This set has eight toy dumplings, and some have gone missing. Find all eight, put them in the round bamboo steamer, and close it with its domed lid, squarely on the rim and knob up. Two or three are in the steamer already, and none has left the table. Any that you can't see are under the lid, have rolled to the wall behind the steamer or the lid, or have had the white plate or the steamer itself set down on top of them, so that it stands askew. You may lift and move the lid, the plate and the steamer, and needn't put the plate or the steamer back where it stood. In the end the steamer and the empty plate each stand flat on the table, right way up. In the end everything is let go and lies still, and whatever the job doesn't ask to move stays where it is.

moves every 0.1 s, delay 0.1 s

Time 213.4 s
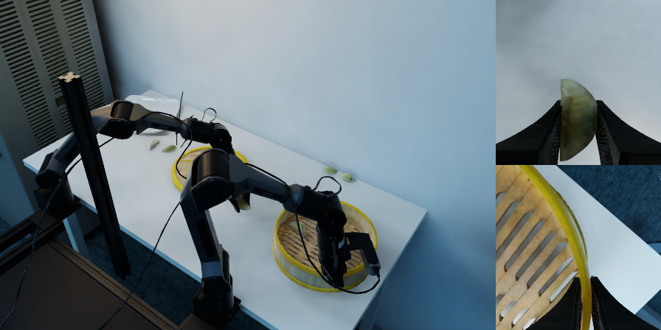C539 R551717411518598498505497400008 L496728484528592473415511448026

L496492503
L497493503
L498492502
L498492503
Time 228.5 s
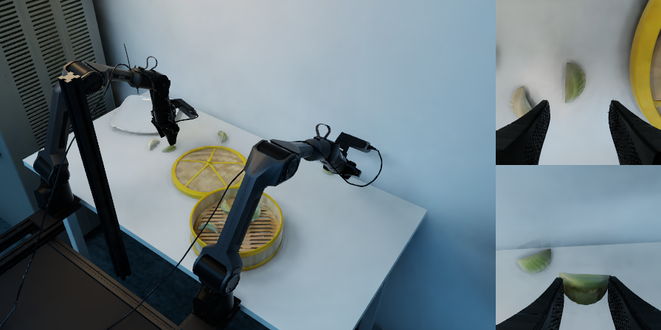C539 R574725518543576549577498436039 L430728565505600504563500423053

R440493454493496506500
R437495453493495505500
R437495453493494504500
R437495453494493503500
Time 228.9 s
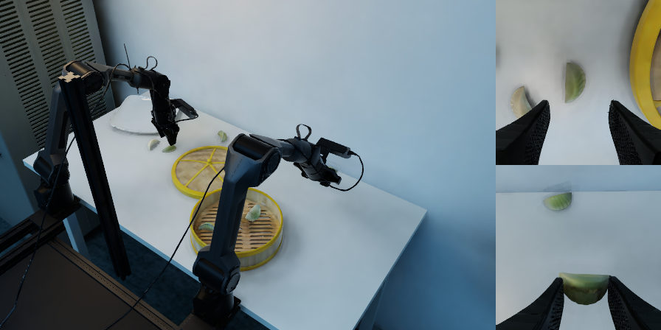C539 R554721503536582545580497440039 L430728565505600504563500423053

R437495453495493503500
R437496452496492502500
R437496452497491501500
R437496452499489500500
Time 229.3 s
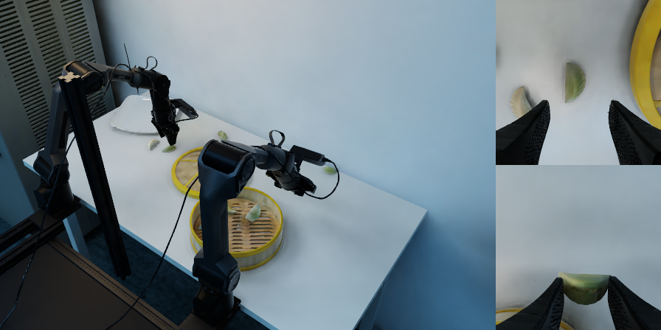C539 R533717489530584545585497447039 L430728565505600504563500423053

R437496452501488499500
R437499452503486498500
R438501453504485498500
R446516460499484500500
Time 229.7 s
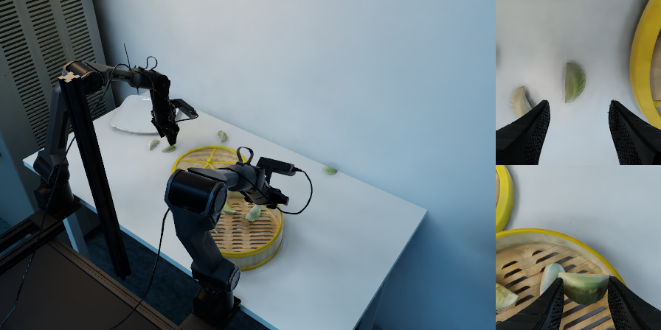C539 R514714475526582551591497459039 L430728565505600504563500423053

R453530466493485502500
R469542477484489505500
R482546486479494506500
R492540492480497505500
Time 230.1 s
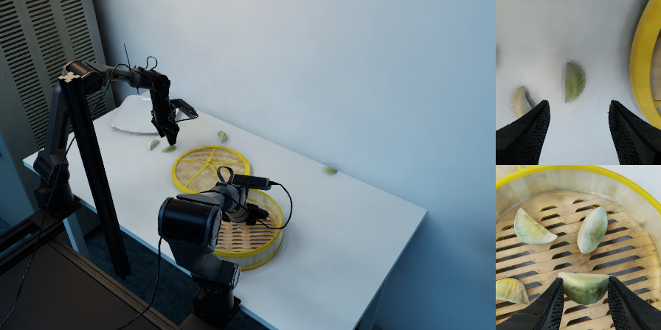C539 R497722464515585550597497477038 L430728565505600504563500423053

R496532495483499504500
R499519497490500502500
R500511497494500501500
R500506496496500501517
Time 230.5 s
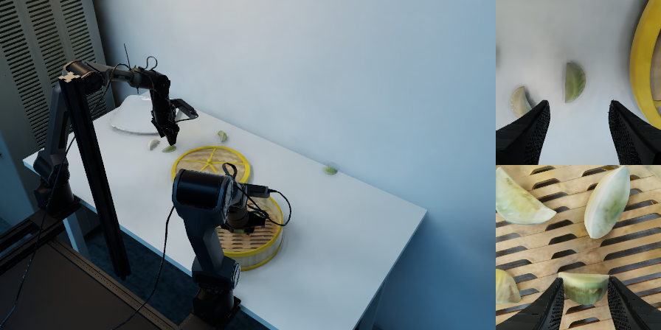C539 R495731463510593536598498479038 L430728565505600504563500423053

R500505496497500501517
R500505496497500501509
R500505496497500500500
R500504496
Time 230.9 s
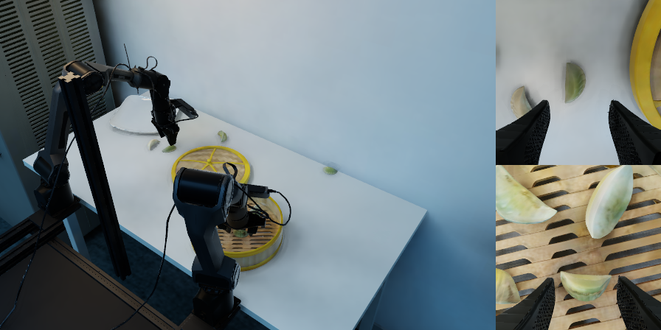C539 R495731463510593535598498479054 L430728565505600504563500423053

R500503497
R500494496503501499500
R500486495508500498500
R499471493517500495500
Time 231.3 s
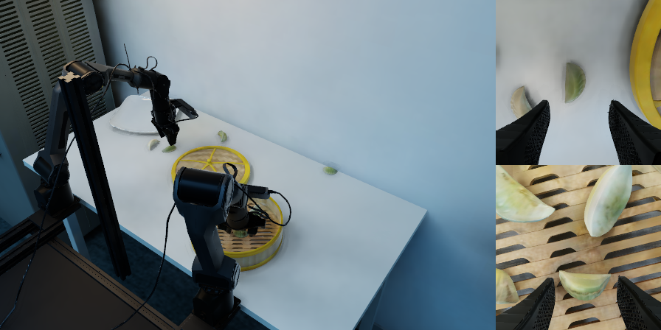C539 R495731463510593536598497479054 L430728565505600504563500423053

R498461491523500494500
R499464493522500494500
R499471495518500495500
R500484497511500497500
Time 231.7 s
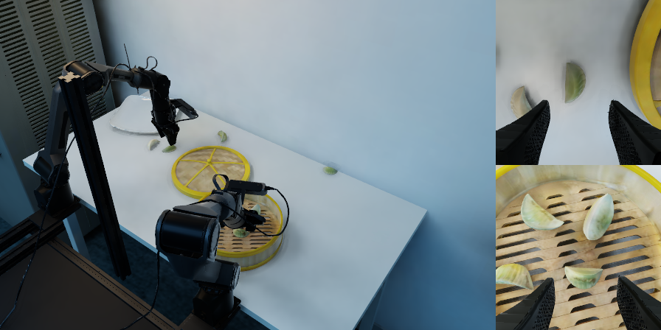C539 R495720461515582555598496478054 L430728565505600504563500423053

R500492498506500499500
R500497499
R500498499
hold
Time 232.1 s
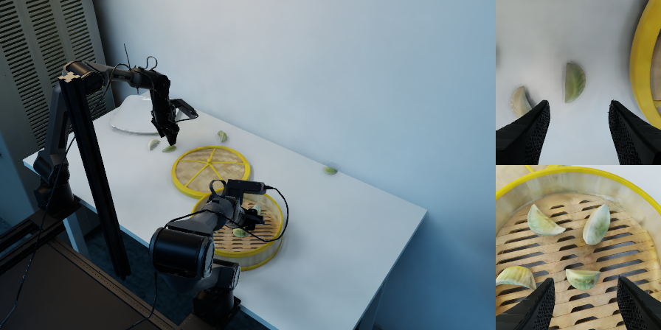C539 R495718460516578560598496479054 L430728565505600504563500423053

hold
hold
hold
hold
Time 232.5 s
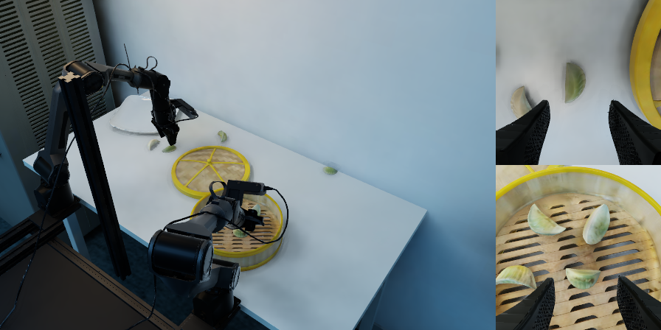C539 R495717460516578561598496478054 L430728565505600504563500423053

hold
hold
R503494503502502499500
R506489506504503499500
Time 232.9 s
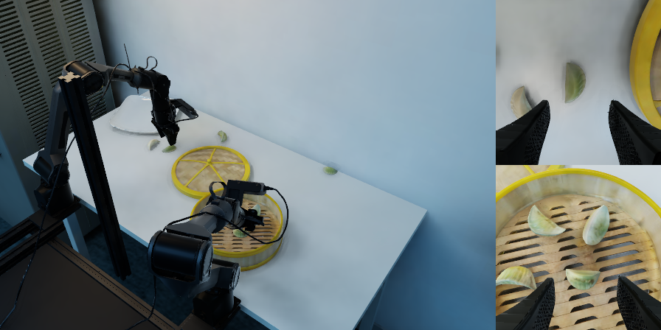C539 R495717460517577561598496478054 L430728565505600504563500423053

R522487522500508500505
R536486537495511501505
R550491551493514502506
R557498556492514503500
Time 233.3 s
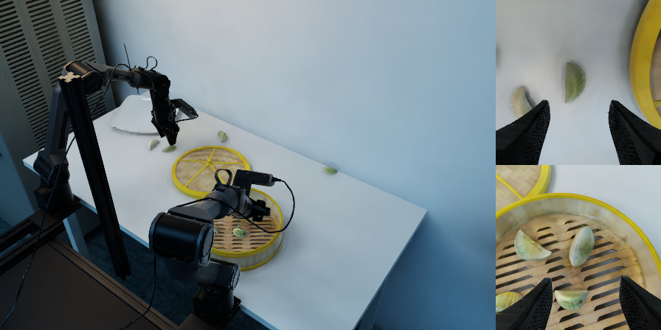C539 R500714465521577560596497471059 L430728565505600504563500423053

R559503557494513502505
R559505557496512502500
R559504557499511500505
R559504557501510499500
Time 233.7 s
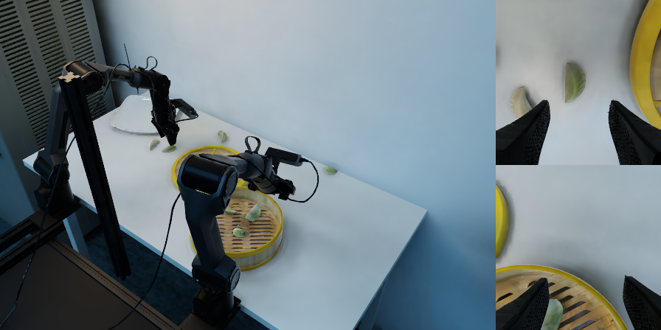C539 R522714487528582550589497455066 L430728565505600504563500423053

R559505557502509498500
R559506557503509498500
R557512558504508498500
R555517557504507498500
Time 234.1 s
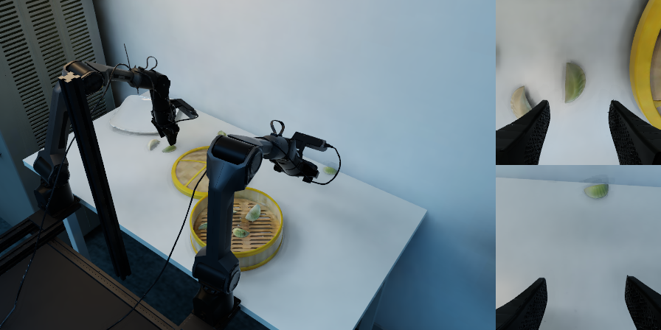C539 R541715507535579550584497446068 L430728565505600504563500423053

R550526553503506498500
R545531550502505498500
R534529539501503498500
R524525529501502499500
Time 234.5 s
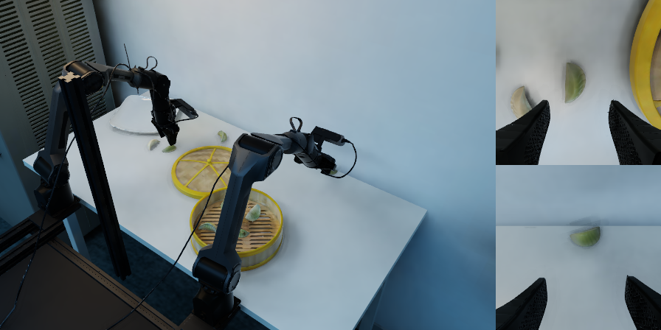C539 R558723525540576551580498440068 L430728565505600504563500423053

R513515515
R507508507
R503503502
R502502501
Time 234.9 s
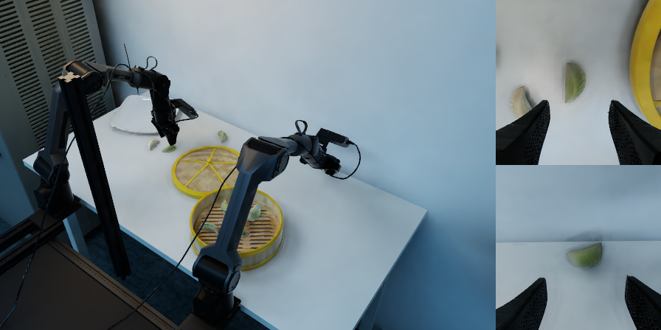C539 R562728530541576551579498439068 L430728565505600504563500423053

R501503500
R502503500
R501503500
R501502499
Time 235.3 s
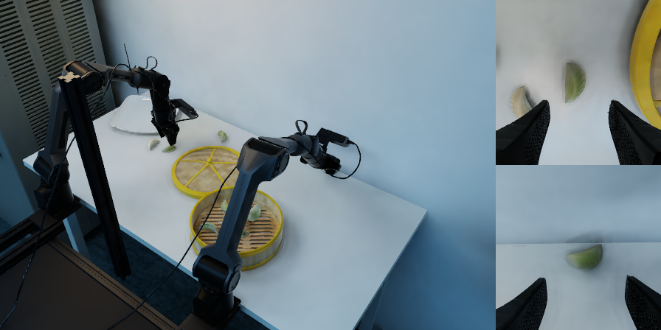C539 R562728530541575551579498439068 L430728565505600504563500423053

R500502499
hold
hold
hold
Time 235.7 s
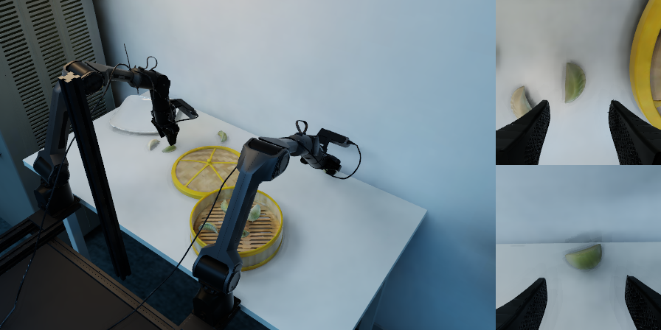C539 R562729530541576551579498439068 L430728565505600504563500423053

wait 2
R505512508
R511525516
R513529518
R513526517
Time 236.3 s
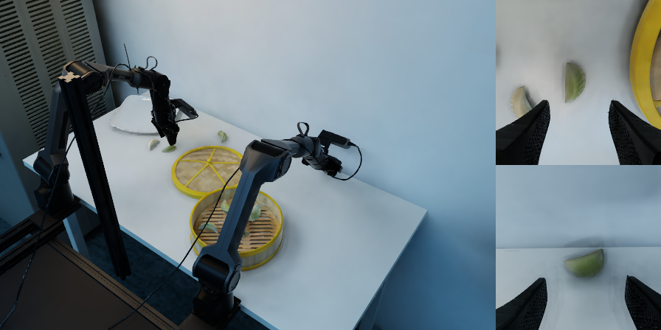C539 R564734533541576551579498439068 L430728565505600504563500423053

R510516513
R508510510
R505506506
R502506503
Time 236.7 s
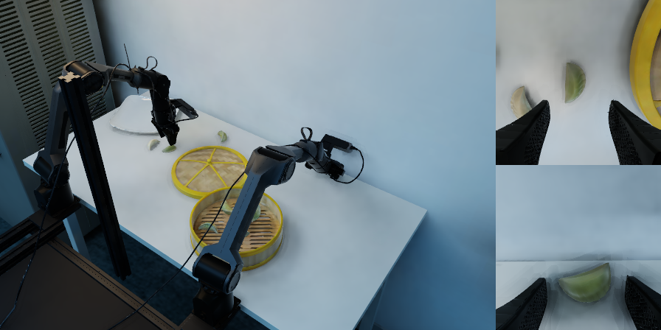C539 R568739537541576550579497439068 L430728565505600504563500423053

R500506500
R500506499
R499505498
R499506498
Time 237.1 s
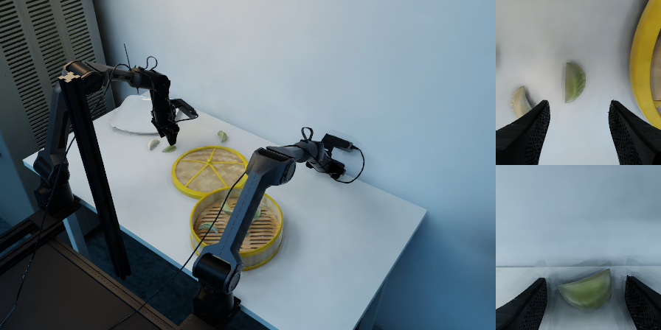C539 R568740539542575551579497439068 L430728565505600504563500423053

R499506498499500500495
R499506498499500500495
R499505498499500501492
R499505498499499500492
R499505498499499500492
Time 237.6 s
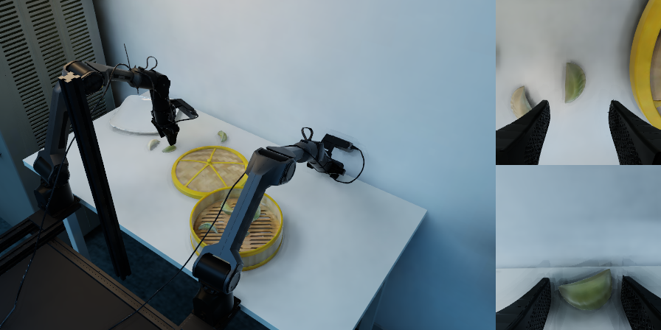C539 R568740539542575551579498439060 L430728565505600504563500423053

R499505498499500500492
R499505497498500500492
R499505497498500501492
R499504497498500501492
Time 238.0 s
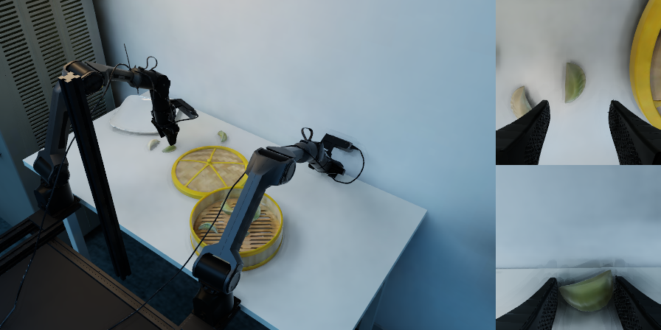C539 R568740539542575552579498439048 L430728565505600504563500423053

R499504497498500500492
R499504497498500501492
R500504497499500501492
R500503498499500500495
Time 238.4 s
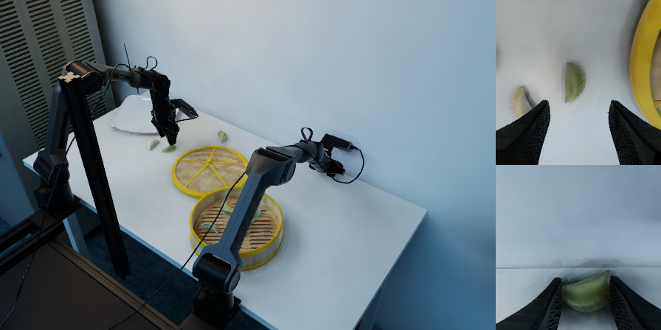C539 R568740539542575552579498439041 L430728565505600504563500423053

R500503498499500500495
R499497497500501501506
R498491496
R496477494501500499500
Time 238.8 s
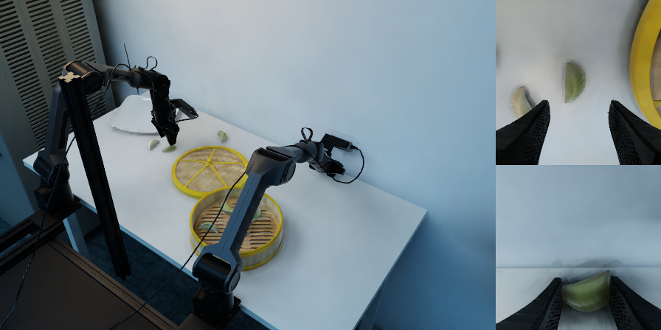C539 R568740539542575552579498439041 L430728565505600504563500423053

R495463492503500498500
R495455495505500497500
R497448501507500496500
R501451508509499495500
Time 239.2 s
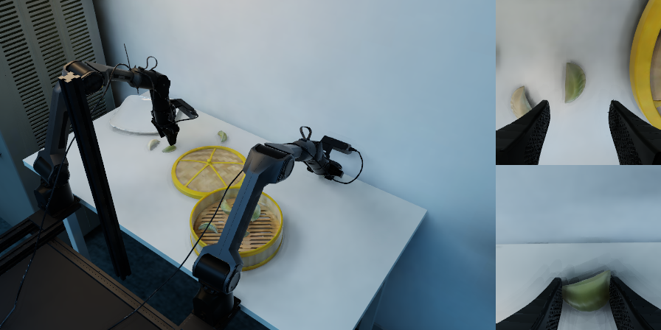C539 R565738533540578547579497439041 L430728565505600504563500423053

R503458511509499495500
R503466512508499496500
R503469512508500497500
R503469512508500496500
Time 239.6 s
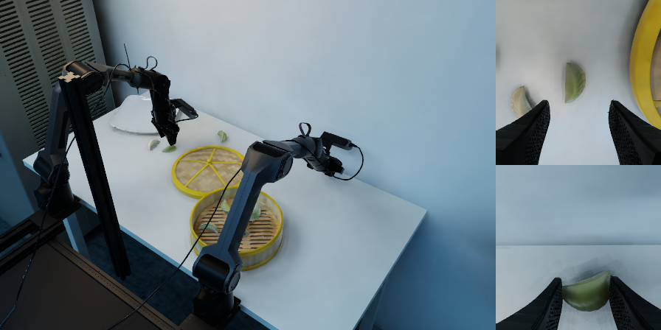C539 R565734532541578548579496439041 L430728565505600504563500423053

R503469513508500496500
R503472512508500497500
R502480511506500497500
R501488508504500498500
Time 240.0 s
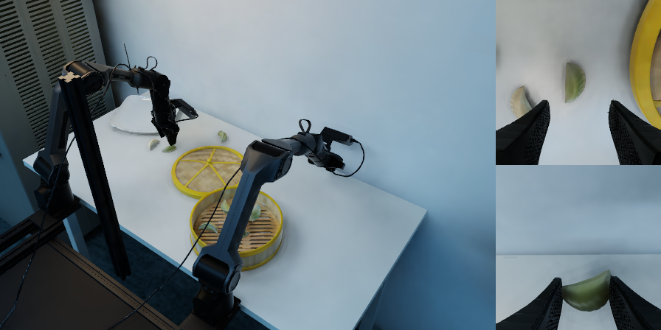C539 R566729534543575551579497439041 L430728565505600504563500423053

R499495504
R499499502
hold
hold
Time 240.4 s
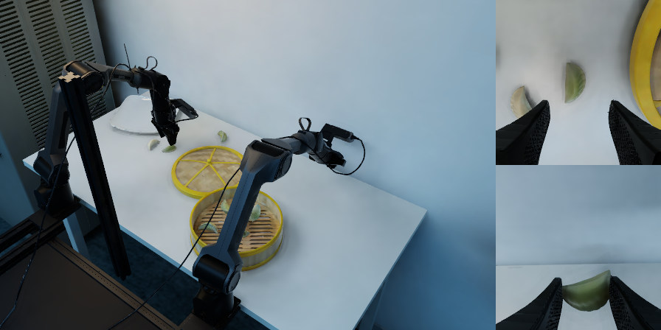C539 R567726535544573553579498438041 L430728565505600504563500423053

hold
R492499492498499501500
R485498483497499502500
R472497467494498504500
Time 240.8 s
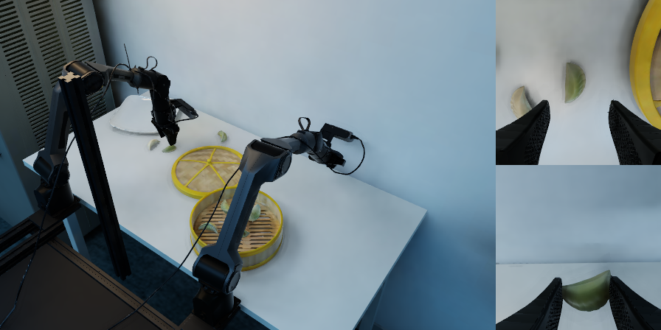C539 R566726534543573552579497438041 L430728565505600504563500423053

R461497455492497505500
R454496447491496506500
R450495444492495506500
R449495442493495505500
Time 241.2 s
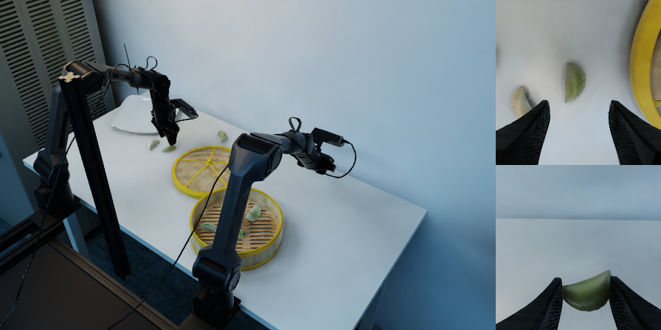C539 R554722519538579548581496442041 L430728565505600504563500423053

R448496441493495505500
R449495441495495504500
R449495441496494503500
R449495441497494502500
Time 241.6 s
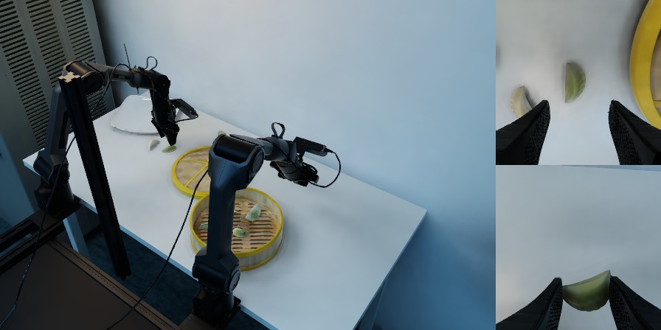C539 R537718500532583545584496447041 L430728565505600504563500423053

R449495442499493501500
R449497443500493501500
R449500443501492500500
R456515451497493502500
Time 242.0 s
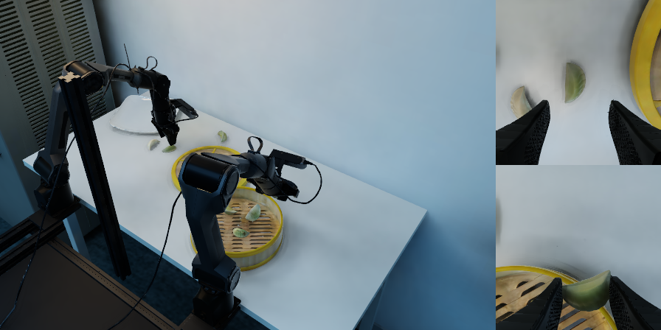C539 R520714480529583548588496454041 L430728565505600504563500423053

R462530457492493504500
R475542472486495507500
R484546483483497509500
R492540492484498508500
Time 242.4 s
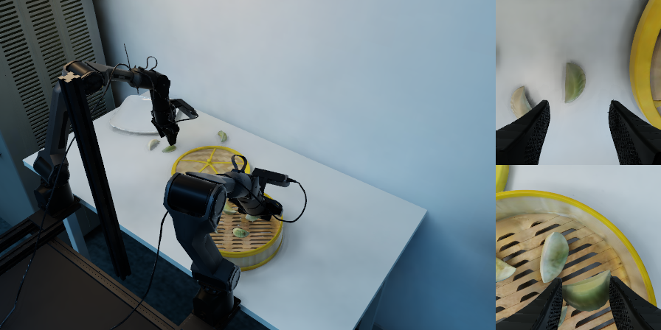C539 R509722468523587543592496460041 L430728565505600504563500423053

R495534495487499507500
R497521498492500504500
R498512498495500503500
R498507498497500502517
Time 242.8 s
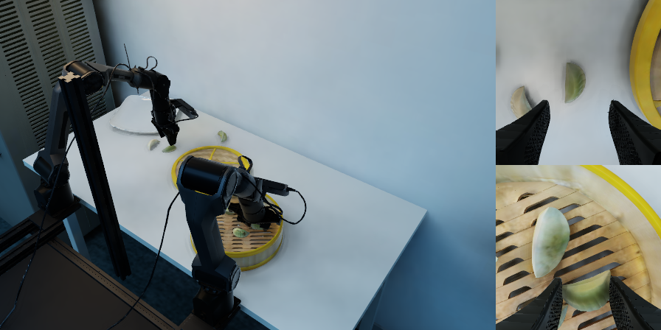C539 R508730467517593533592497462041 L430728565505600504563500423053

R498506497497501502517
R498507496497501502509
R498507496497501502500
R498506497
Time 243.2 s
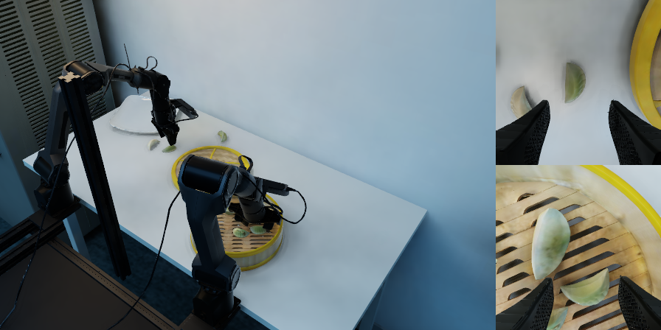C539 R508731468517593533593497462057 L430728565505600504563500423053

R499504497
R499494497503501499500
R498486496506500498500
R498471493513500495500
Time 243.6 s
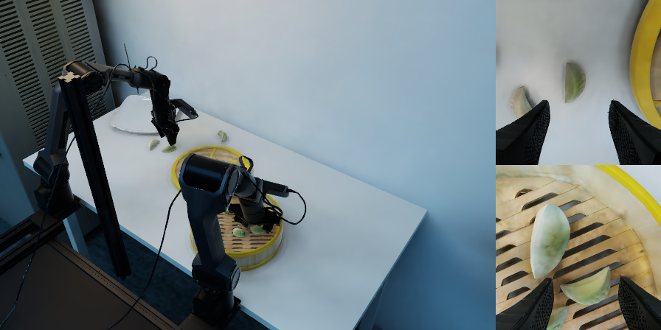C539 R507731467516593533592497462057 L430728565505600504563500423053

R497461492518500492500
R497464493517500492500
R498471495514501494500
R500483497508500496500
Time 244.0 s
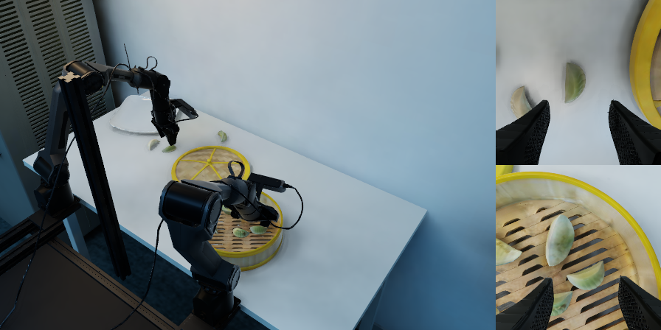C539 R506720465522585547592498461057 L430728565505600504563500423053

R500492499504499497500
R500497499
R500498499
R500498499
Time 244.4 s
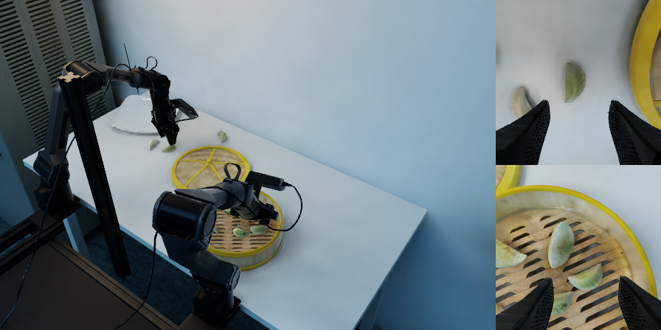C539 R506718465524583551592498460057 L430728565505600504563500423053

R500498499
hold
hold
hold
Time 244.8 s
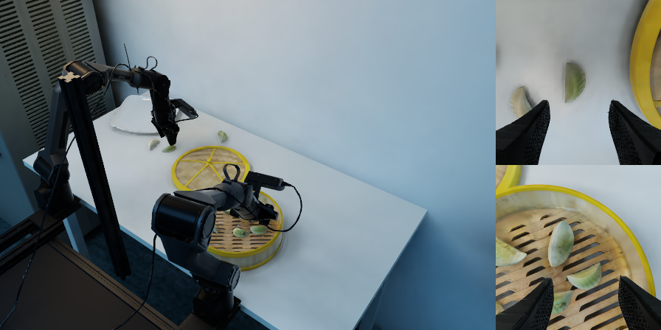C539 R506717464525582551592497461057 L430728565505600504563500423053

hold
hold
hold
R507498492501505500500 L502508505500502500500
R515495483502509499500 L505516510500504500500
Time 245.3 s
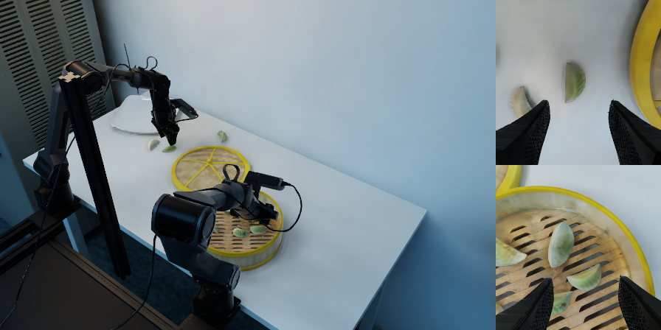C539 R506717464525582552592497461057 L430728565505600504563500423053

R529490468505519497500 L505524510500504500500
R539487456506527497500 L504529507
R545486446505533497500 L504524505
R547485442504536497500 L503519503
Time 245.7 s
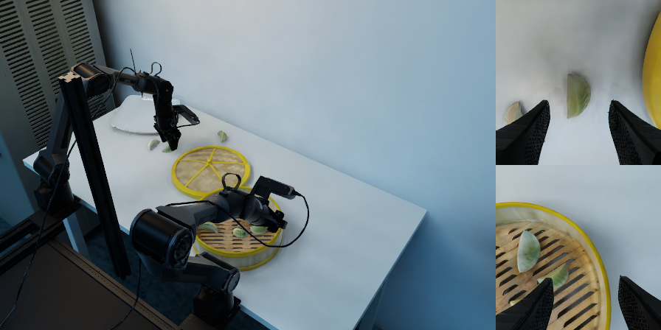C539 R514713457537577552584496445057 L431734567503600502561500421053

R547485440502537499500 L502513501
R546485440500537501500 L501510501
R544483444499534503500 L501507500
R542481449500531504500 L501505500
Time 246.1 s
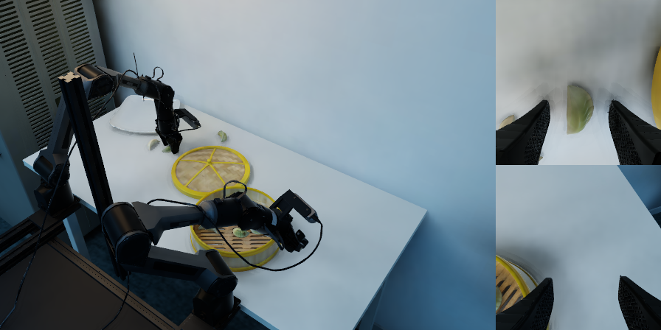C539 R533707435561573531548497413057 L432739567504600503561500421053

R533487460499523505500 L500503499501501500460
R525493469499517505500 L500503499501501500460
R513498482500509504500 L500503499501500500462
R505501491500505504500 L500502499501501500481
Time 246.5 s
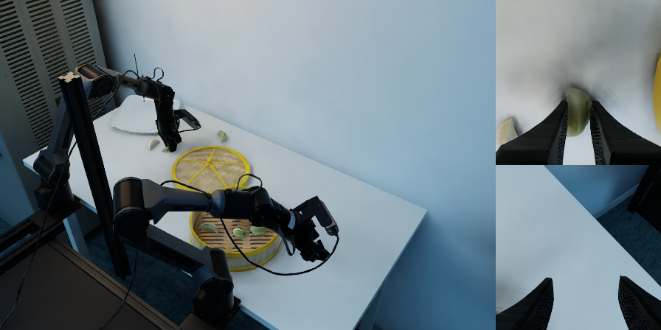C539 R544701423566573514524497403057 L432740568504600503561500421018

R501503497500502504500 L500502499500501500483
R500503499500501504500 L500502500500501500483
R500503499500501503500 L500495500501500499483
R500502499 L500489499502500498490
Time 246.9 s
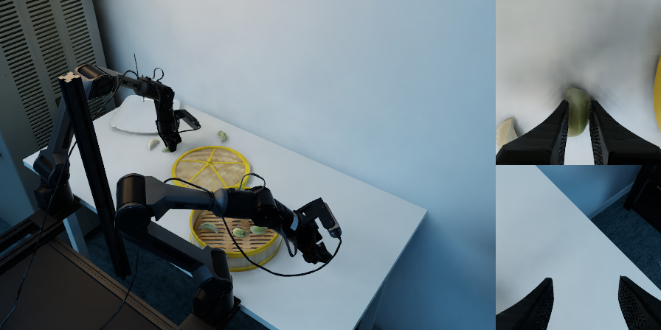C539 R544701421566574513523497403057 L432740568504600503561500421018

R500502499 L500475499504500496490
L500462499506500494490
L502457501507500493490
L502459502507500493490
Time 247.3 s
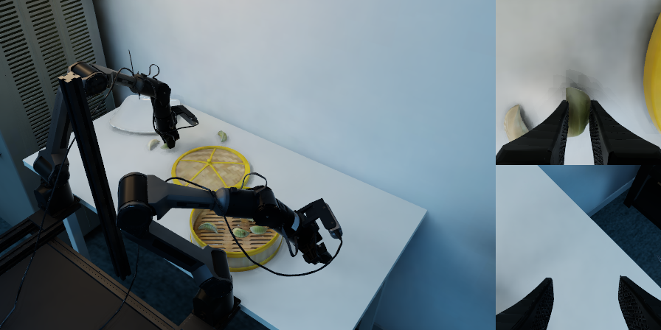C539 R544702421564575512522497403057 L431733567508599507561501421018

L501473502505500496490
L500485501502500498490
L500492501
L500494501
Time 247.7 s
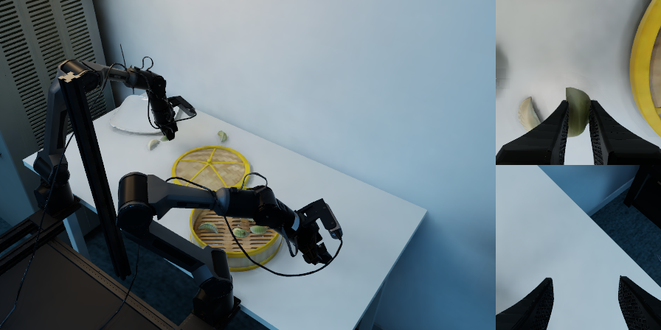C539 R544702421564576512522497402057 L432726567512599512561502421017

L500494501
L500494501
L500494501
L500495501
L500497501
L500498501
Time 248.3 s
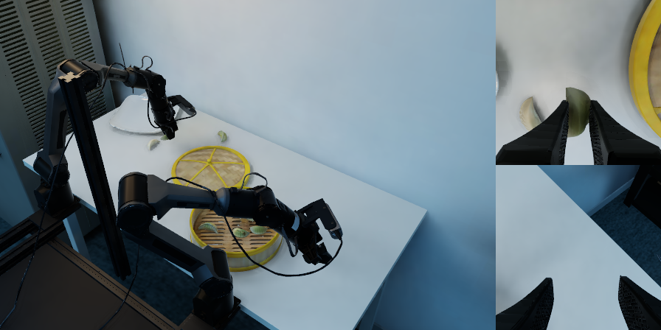C539 R544702421564576512522497402057 L432725567513598512561502421017

hold
hold
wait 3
L505499489
L509498477499500500490
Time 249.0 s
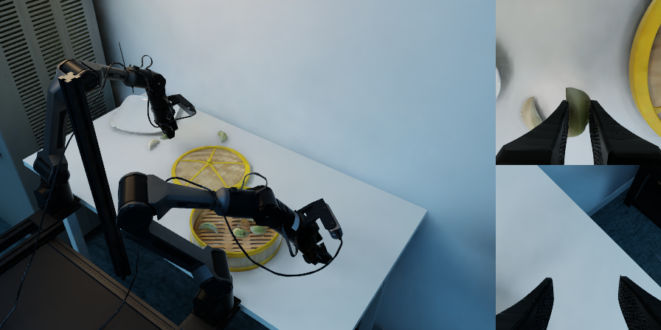C539 R544702421564576512522497402057 L432725567513598512561502421017

L516497456497500500490
L522498438496501500490
L526498427496501500490
L527497424496501500490
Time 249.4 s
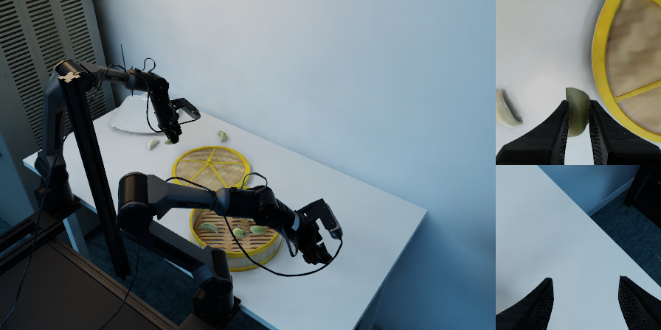C539 R544702421564576512522497402057 L437723557514598511560500420017

L527496423496502499490
L526495423496502499490
L526495423497502498490
L526496423497502498490
